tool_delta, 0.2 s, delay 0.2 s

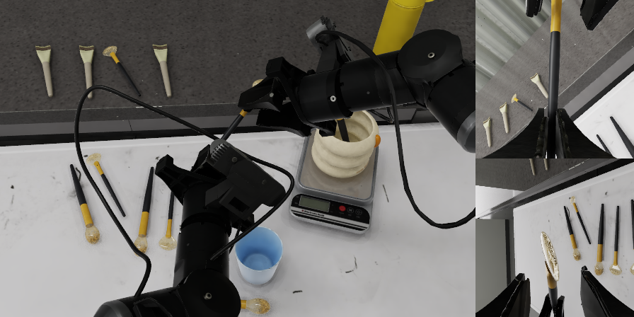R 24 437 398, -80 53 29, 57 82 3, 38. L -38 478 348, -2 24 97, 70 70 -16, 6. Camera 717, 0 81 59, 100 0 0

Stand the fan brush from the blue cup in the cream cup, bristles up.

R507500511500503499462 L500500500500500500494
